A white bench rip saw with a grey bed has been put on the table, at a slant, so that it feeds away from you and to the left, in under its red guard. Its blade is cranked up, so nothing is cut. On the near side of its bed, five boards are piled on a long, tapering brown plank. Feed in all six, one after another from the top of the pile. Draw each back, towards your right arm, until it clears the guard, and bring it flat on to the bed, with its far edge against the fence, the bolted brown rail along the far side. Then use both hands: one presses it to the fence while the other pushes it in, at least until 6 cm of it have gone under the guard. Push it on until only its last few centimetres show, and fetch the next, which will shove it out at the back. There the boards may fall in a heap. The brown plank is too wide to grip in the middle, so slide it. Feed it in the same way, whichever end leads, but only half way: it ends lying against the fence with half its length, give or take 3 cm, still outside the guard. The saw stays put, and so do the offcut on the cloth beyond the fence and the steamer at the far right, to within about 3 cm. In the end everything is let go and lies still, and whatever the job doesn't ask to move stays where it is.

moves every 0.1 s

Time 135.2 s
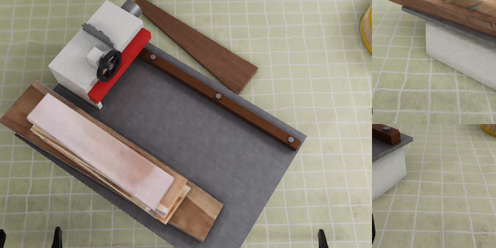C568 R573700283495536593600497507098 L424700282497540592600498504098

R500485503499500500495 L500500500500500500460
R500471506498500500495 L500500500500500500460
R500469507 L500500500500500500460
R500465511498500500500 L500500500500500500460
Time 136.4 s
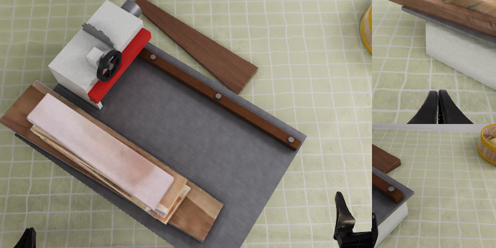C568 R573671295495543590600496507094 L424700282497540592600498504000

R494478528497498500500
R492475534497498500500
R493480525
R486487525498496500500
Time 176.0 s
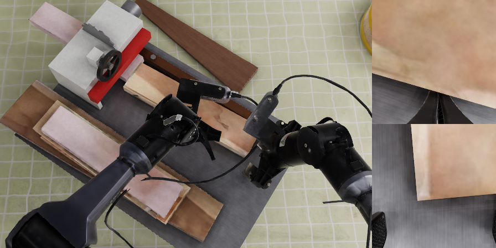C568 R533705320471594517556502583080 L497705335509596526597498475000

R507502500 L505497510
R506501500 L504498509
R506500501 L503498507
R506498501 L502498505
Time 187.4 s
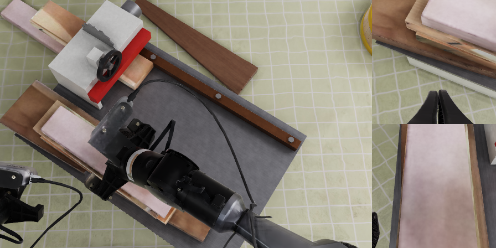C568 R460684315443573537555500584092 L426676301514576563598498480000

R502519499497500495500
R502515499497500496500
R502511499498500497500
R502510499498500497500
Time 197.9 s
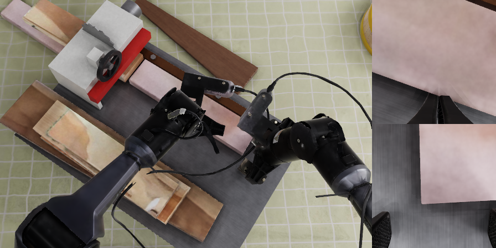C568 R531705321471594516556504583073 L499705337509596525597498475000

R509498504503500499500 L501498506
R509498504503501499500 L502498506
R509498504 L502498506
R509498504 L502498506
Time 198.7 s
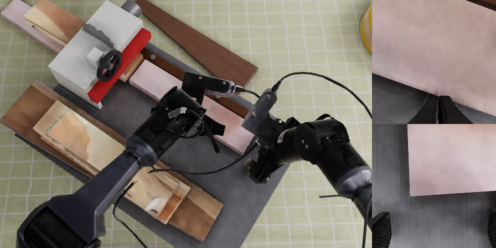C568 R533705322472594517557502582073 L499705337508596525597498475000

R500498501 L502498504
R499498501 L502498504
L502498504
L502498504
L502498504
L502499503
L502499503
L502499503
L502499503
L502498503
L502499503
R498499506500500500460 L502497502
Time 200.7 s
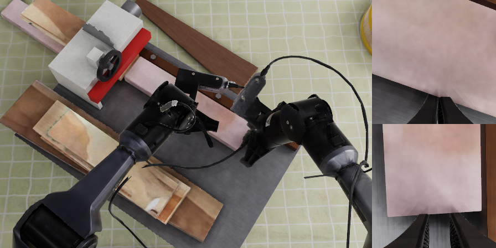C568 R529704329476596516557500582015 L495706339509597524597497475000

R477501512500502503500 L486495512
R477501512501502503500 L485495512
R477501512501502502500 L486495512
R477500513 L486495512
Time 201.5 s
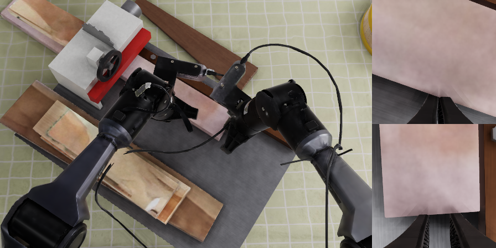C568 R520705336476596516557500582015 L486706346509597524597497475000

R476501512 L487495511
R476501511 L487493511
R477500512 L488491510
R475500513502502504500 L488486502
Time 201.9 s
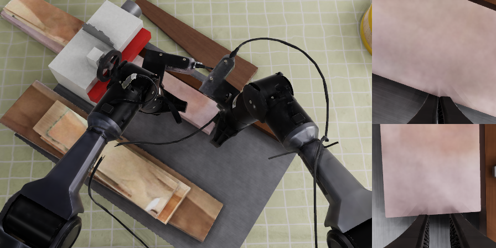C568 R515705339476596516557501582015 L480705349509596525597498475000

R474501515503502505500 L488481494
R470501517504501508500 L489470484506503498500
R466500520506501510500 L489462475510504498500
R473500515504501508500 L491472474506504500500
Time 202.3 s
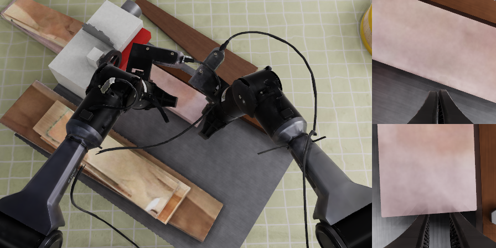C568 R508705344471593521557500582014 L477695350514592537596496474000

R468501517505501510500 L488480469504504502500
R464502519506501512500 L484484465503504503500
R462503521507501514500 L482485463503504503500
R459502522508501515500 L478486462503503502500
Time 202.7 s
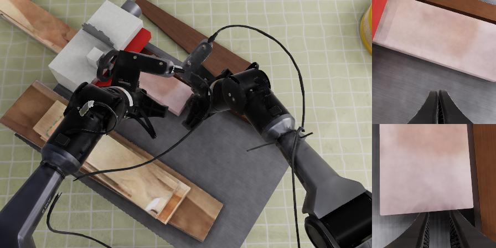C568 R498704351461587529558500581014 L473686344517587546595497470000

R459502523508500514500 L473491459503502502500
R460502524508500514500 L470495458502502502500
R463503522506500511500 L466499458501501502500
R466503519505500509500 L463502458500500502500
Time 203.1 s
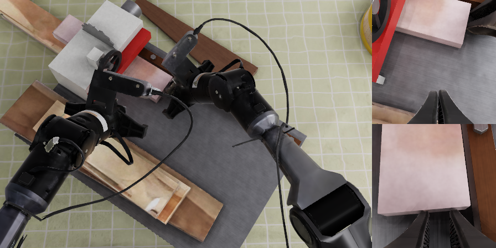C568 R487705359450578536558500581014 L464681335519582554595499468000

R469502517503500508500 L464505458499500502500
R469502516501500505500 L465507458498499501500
R469502516500500503500 L466508458497498501500
R483493503 L467509458497498501500
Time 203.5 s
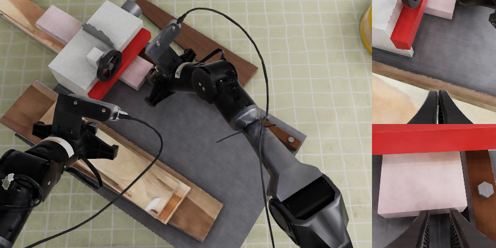C568 R477703366445573540558499581014 L453679326518578559596500470000

R498484490497500500500 L469510459496498501500
R503475481498499501500 L473511462496498500500
R502467476500498503500 L477512465495498500500
R499466475501498503500 L482512468494499500500
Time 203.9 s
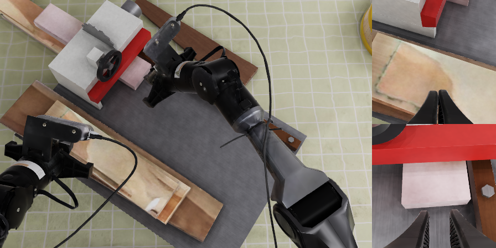C568 R478695361444573539557500582014 L443678319516576563597501474000

R494468471501497504500 L484513470494499500500
R491471468501497504500 L484513469494500500500
R490474468501498504500 L486514469493500500500
R486480466501499504500 L487515469493500500500
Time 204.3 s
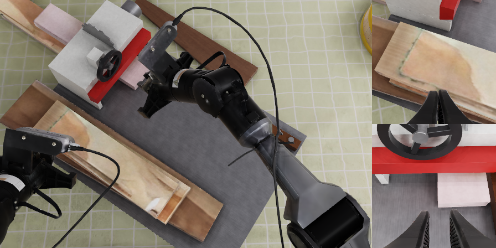C568 R475684351441570539555499584014 L437677315514574566597502477000

R483486463500500504500 L489516469492500499500
R483491463500500504500 L490517469492500499500
R482495463500501503500 L492517470492501498500
R482497463501502503500 L494517470492502498500
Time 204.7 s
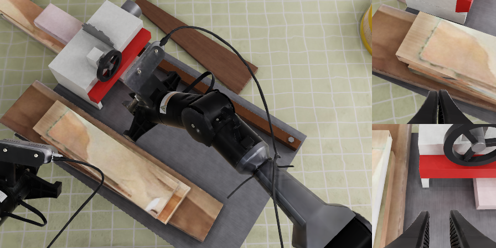C568 R469680339438567540554500584014 L430676311512572568598503480000

R482498465501502503500 L496517471492502498500
R482499466501502503500 L499517473491502498500
R484499469501502503500 L501516475491503497500
R486499473 L503517476491503497500
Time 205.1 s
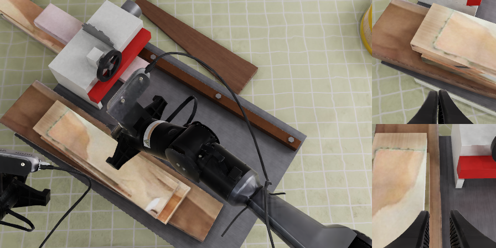C568 R462679327437565542555500584014 L426676308510572569598503482000

R489499478 L505516477492503497500
R493500484 L508516479492504497500
R494501487 L508516480491503496500
R495501489500501501500 L509517480491504496500
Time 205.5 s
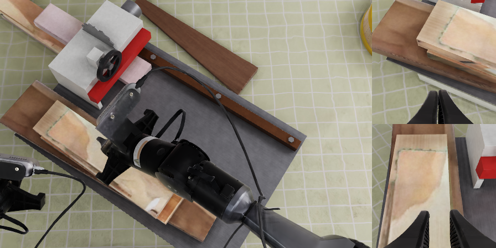C568 R459679321436564543555499583014 L424676306510572569598504483000

R496501490 L510517481491504496500
R496501491 L511516481492504496500
R496501491 L511516482492504496500
R496501491500501501500 L511516482492504496500
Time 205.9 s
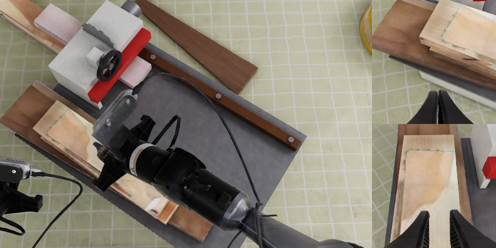C568 R458679319436564543556499583014 L423676305509571570598504483000

R496501491 L511516482491504496500
R497502493 L512516482491504496500
R499502496 L513516483491504496500
R500502498 L513515483492504496500
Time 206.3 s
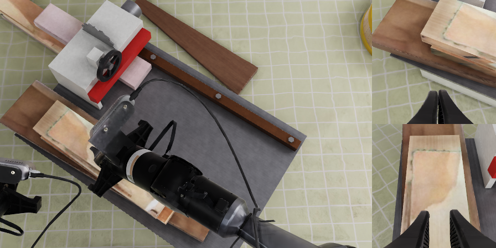C568 R457679317436563544556499583014 L423677305509572569598504483000

L513515484492504496500
L513515484492504496500
L512513486493504496500
L509509490495503497500
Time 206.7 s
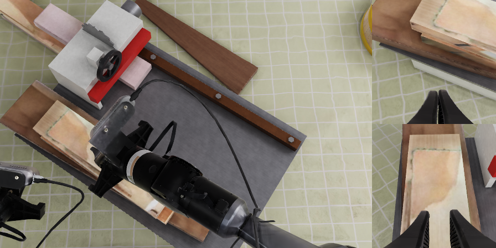C568 R457679317436563544556499583014 L425679302513575565598500481000

L505505494497502498500
L502503497
hold
hold
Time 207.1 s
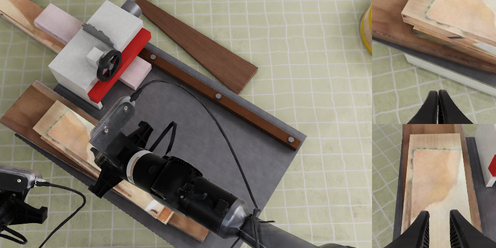C568 R457679317436563544556500583014 L426680301515576564598499479000

hold
hold
R499506501498500498540
R499511501497500495540
R498516502495500493540
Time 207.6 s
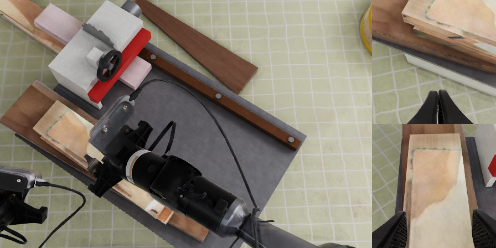C568 R457679317437564543556500583055 L426680301515576564598499479000

R498523502494500491540
R498526501494499491536
R499526500494499492519
R499522500495499493505
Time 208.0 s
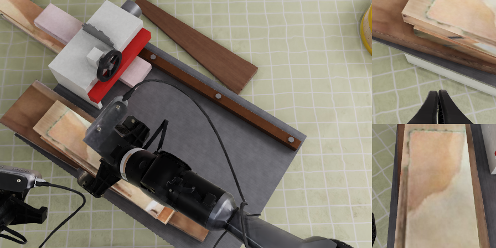C568 R456685317442571540556499583097 L426680301515576564598499479000

R499516500496500495500
R499514500497500496500
R499513499497500497500
R500514499497500497500
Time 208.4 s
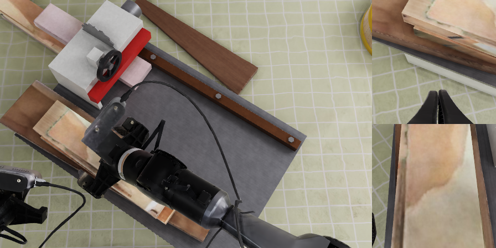C568 R456688317444573539556499583097 L426680301515576564598499479000

R500515500497500497500
R500516500497500497500
R500515499497500497500
R500512499497500497500
